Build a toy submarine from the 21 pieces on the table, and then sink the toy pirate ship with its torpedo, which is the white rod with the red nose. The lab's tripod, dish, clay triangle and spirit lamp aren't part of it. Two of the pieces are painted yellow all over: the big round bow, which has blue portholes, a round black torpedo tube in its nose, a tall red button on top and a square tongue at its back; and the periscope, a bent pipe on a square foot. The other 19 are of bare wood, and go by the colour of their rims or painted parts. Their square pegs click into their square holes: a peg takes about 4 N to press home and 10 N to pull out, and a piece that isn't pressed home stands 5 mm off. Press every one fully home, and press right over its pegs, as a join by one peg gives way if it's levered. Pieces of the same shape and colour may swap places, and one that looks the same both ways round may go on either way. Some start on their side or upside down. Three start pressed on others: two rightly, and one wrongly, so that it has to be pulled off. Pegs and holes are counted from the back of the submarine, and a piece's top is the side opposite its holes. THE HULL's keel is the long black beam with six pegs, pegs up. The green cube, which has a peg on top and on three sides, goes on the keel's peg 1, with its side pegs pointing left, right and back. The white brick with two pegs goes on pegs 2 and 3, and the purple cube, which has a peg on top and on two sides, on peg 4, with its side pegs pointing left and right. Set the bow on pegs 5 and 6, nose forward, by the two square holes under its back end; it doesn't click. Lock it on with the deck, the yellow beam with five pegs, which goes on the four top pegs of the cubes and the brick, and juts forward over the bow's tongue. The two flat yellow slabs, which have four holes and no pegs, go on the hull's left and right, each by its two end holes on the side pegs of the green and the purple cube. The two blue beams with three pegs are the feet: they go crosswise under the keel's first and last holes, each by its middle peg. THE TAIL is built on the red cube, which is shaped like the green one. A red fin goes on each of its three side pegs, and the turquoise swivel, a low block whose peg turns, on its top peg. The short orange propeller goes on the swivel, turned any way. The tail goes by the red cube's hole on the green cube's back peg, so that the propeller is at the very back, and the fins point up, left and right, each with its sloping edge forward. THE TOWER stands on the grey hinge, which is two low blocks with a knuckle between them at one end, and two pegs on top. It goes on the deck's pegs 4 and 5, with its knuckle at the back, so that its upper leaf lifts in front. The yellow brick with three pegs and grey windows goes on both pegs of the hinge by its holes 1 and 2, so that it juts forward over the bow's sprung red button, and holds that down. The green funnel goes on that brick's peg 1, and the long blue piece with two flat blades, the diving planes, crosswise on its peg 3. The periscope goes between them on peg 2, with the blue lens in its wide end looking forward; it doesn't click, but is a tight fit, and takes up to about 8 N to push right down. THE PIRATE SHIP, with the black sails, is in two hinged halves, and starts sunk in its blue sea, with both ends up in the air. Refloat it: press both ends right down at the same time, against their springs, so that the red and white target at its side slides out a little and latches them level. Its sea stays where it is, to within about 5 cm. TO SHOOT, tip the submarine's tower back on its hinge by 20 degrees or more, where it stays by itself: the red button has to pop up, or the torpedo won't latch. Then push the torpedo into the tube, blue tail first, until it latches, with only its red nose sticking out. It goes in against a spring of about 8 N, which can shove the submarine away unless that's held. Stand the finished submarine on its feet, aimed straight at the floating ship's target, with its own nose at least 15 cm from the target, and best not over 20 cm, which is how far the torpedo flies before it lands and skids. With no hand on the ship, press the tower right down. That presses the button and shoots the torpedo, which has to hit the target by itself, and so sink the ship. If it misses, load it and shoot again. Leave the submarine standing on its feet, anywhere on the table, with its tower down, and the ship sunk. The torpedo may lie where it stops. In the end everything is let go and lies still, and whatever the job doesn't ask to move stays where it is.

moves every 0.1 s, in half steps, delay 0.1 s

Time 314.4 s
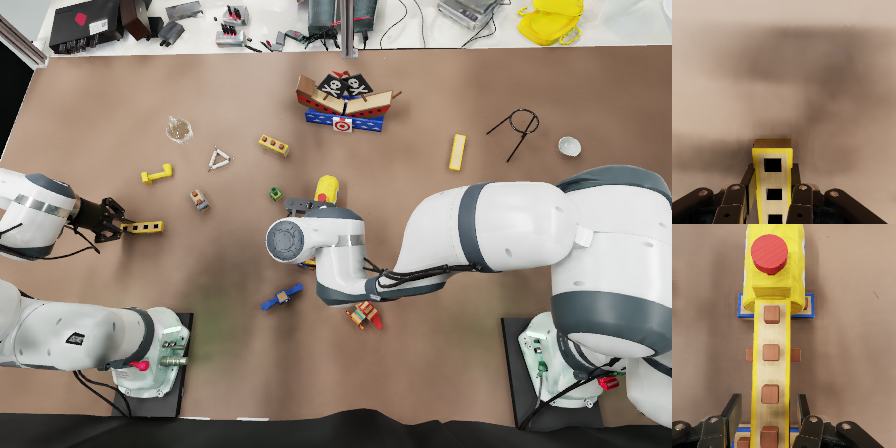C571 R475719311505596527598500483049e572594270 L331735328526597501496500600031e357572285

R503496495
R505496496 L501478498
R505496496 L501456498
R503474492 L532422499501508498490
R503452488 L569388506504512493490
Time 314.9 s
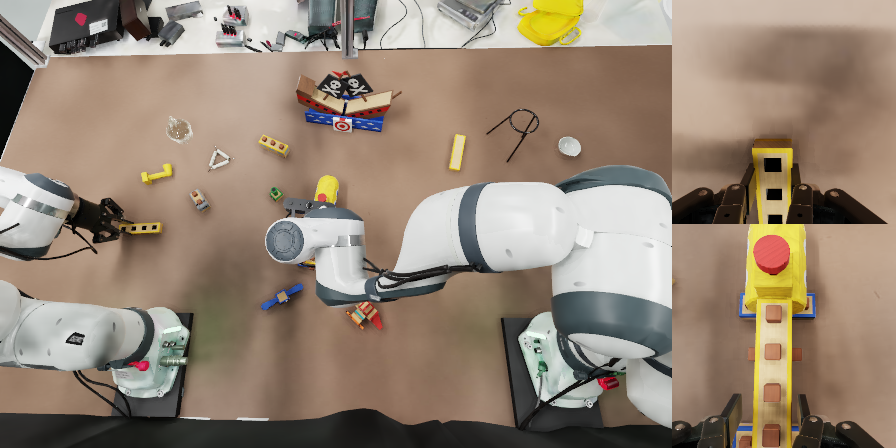C571 R474718311504596527598500483049e573594270 L329734327524597498498502600031e357571282

R517420485494508494506 L634382510511524483490
R530394483488516490506 L684388506517534477490
R550404492471540482506 L712406498520548472490
R562424504456558476500 L722424490518556471490
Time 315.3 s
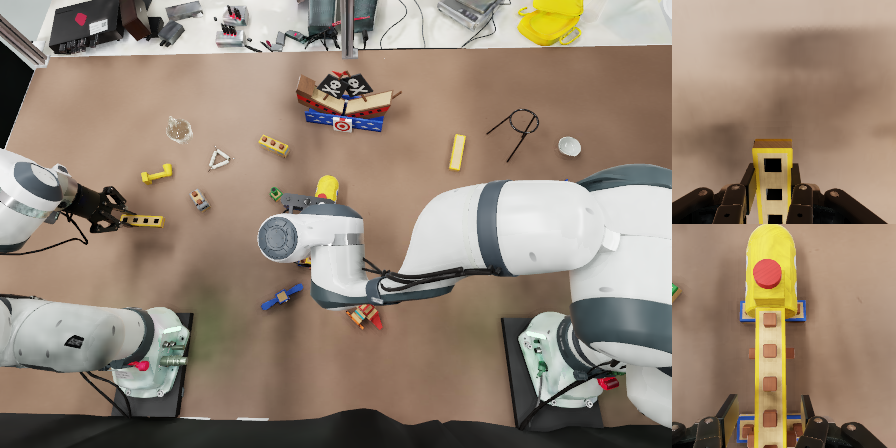C571 R476708310509596526597497478055e575591269 L342721330529596497511500599031e356566267

R562456514442570475500 L719436488521564471490
R554482523436576478500 L715442490523568467490
R541502521431578485500 L711444493528572463490
R529514518429580488500 L710442491529574462490
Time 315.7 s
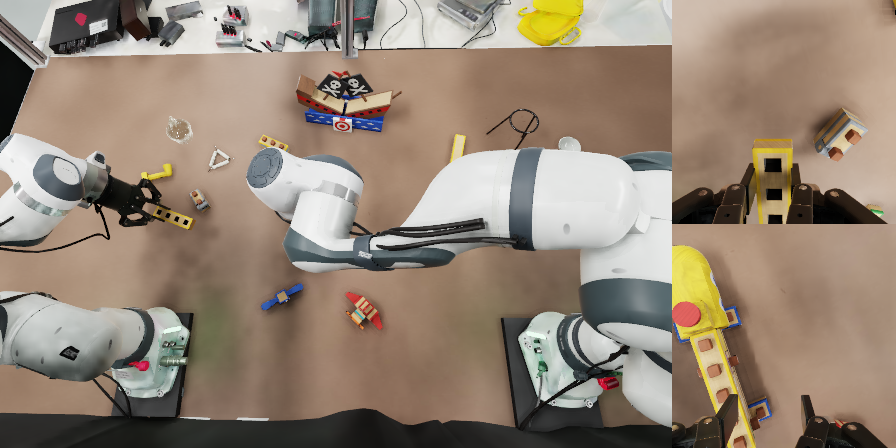C571 R489696312525597497583477450055e578590273 L372713331541591495541487590031e356565256

R522518514428582494500 L707442492533576459490
R519514512427582499500 L706438494537576457490
R517508511427582506500 L704436497541576455490
R518500509430582510500 L700436499542576453490
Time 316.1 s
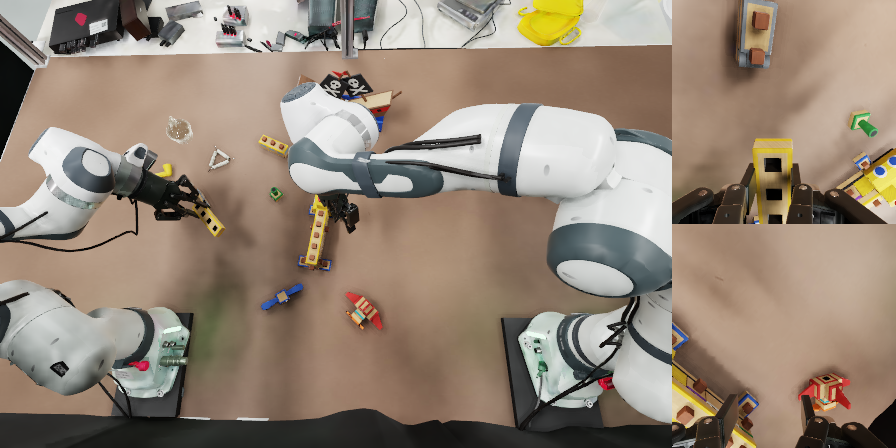C571 R496698315519588455558453433055e580597286 L402707331555583491567463564031e357565257

R520494510430582517500 L697440500543572454490
R525492506432582521500 L693448502545570455490
R529490507433582526500 L692454504547566456490
R531490508437584531500 L692458504547564459490
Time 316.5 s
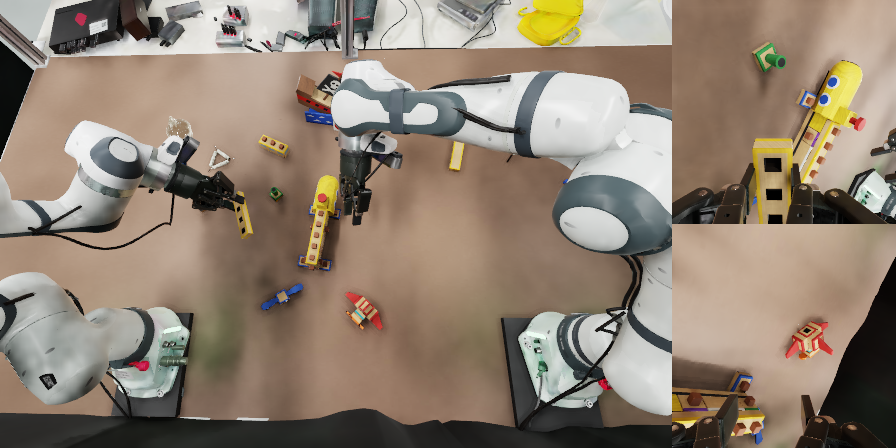C571 R501698319488567426535433434055e589598297 L430697331569571487571434524031e361565261

R534488510445584538500 L694460505547558459490
R540486511450584541500 L696458504549554460490
R544484514455584545500 L695458503545548462490
R546482517458584547500 L692458504544544464490
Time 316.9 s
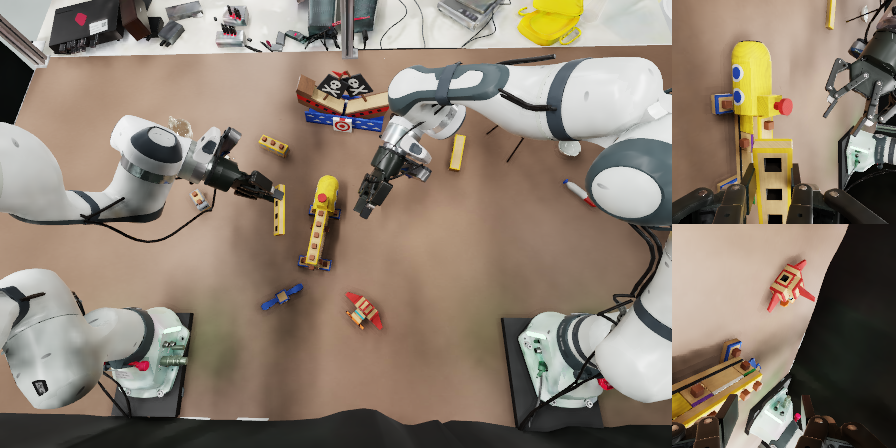C571 R505697321452540422524421444055e600596302 L454692333578560483559420489031e371566268

R550484522465584551500 L676460503537536469490
R553486529468584553500 L664462503533530471490
R554484530475578550500 L638466503526522478490
R555480533478570550500 L620468501521518482490
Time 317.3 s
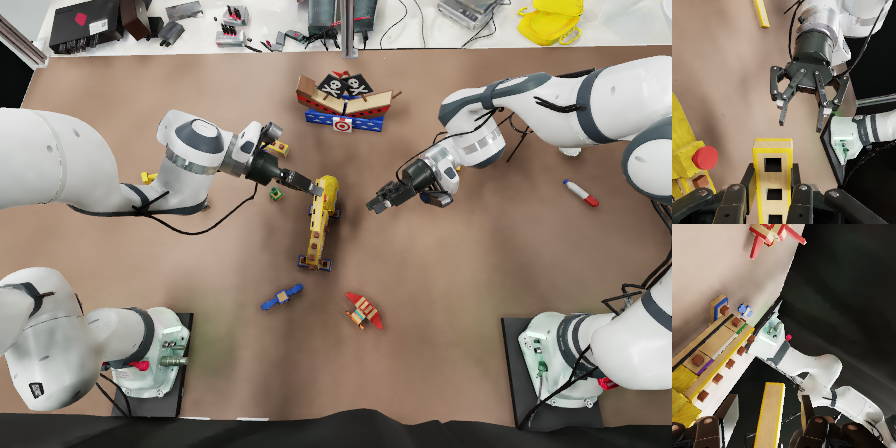C571 R513696325415505447525416451055e614594306 L483686334584550479539417459031e385570273

R546478539485558542500 L594470498514512485490
R539478544489548536500 L576472496509508489490
R508482536492534523500 L548478495505506492490
R479482525495522516500 L530480493502504494490
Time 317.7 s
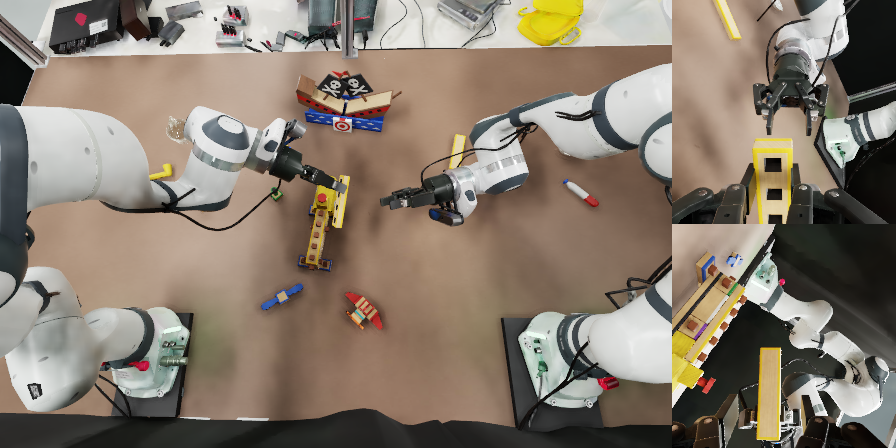C571 R521693328406485471528418451055e621595308 L496684335585547478532419450031e391572275

R473486516496514510500 L517482492
R475488513498510506500 L514482490
R486496515500510504500 L512482489
R493500519498512503500 L512482489
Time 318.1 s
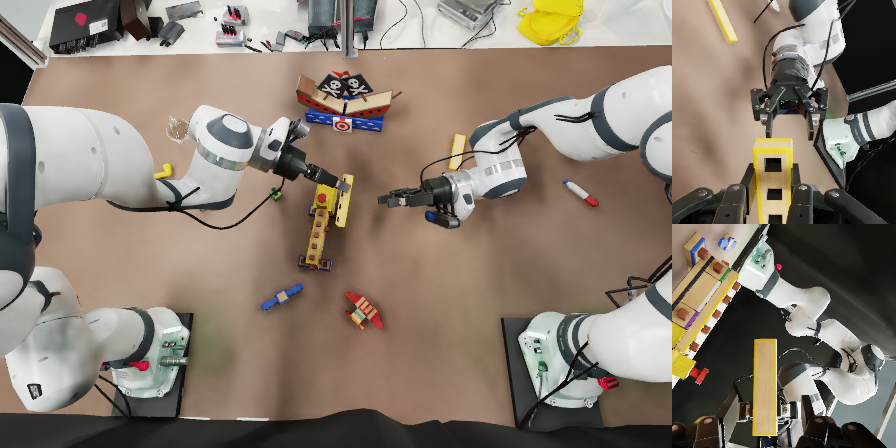C571 R519691328405481474530419451055e622596309 L497684335585547477531420449031e393573276

R496502521499512502500 L511484490
R494502520499512502500 L507488493
R496504514499508502500 L503492495
R498504506 L499494497
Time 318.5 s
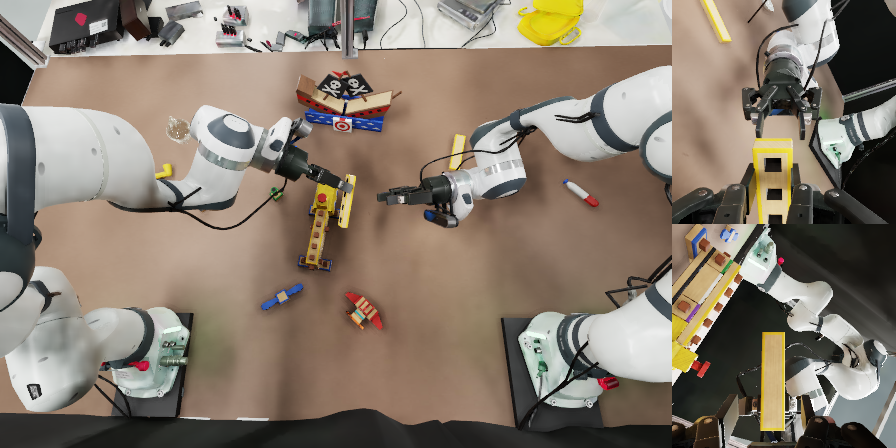C571 R519691330405480477529419450055e622596309 L499682334586545476529419449031e393573276

R498504503 L497494498
R499504502 L496496500
L496496500
L496496500
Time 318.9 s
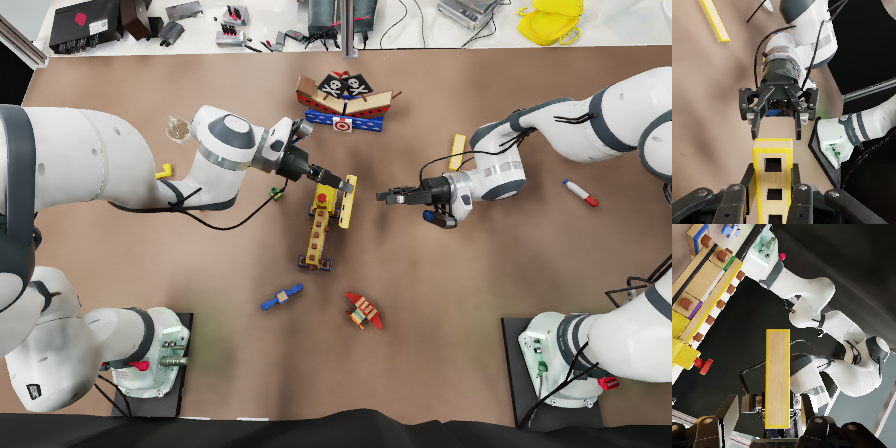C571 R518691330404479479529419450055e622597309 L499682334586545476529419449031e393573276

L497496498
L497498498
L498500496
L498502496
